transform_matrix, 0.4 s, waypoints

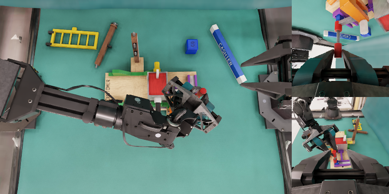R 16 -215 248, 8 93 -37, 100 -8 1, 36. L -3 -138 144, 51 -50 -69, 70 71 0, 18. Camera -130 10 673, 22 0 -98, 0 -100 0
right matrix: 0.021 0.997 0.078 0.016 0.365 -0.080 0.928 -0.215 0.931 0.009 -0.365 0.248; gripper: 0.036
left matrix: -0.490 0.704 0.514 -0.003 0.490 0.710 -0.505 -0.138 -0.721 0.004 -0.693 0.144; gripper: 0.018

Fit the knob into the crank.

right matrix: 0.036 0.996 0.079 0.016 0.368 -0.087 0.926 -0.215 0.929 -0.005 -0.370 0.248; gripper: 0.037
left matrix: -0.496 0.694 0.522 0.005 0.487 0.720 -0.494 -0.138 -0.719 0.009 -0.695 0.135; gripper: 0.000
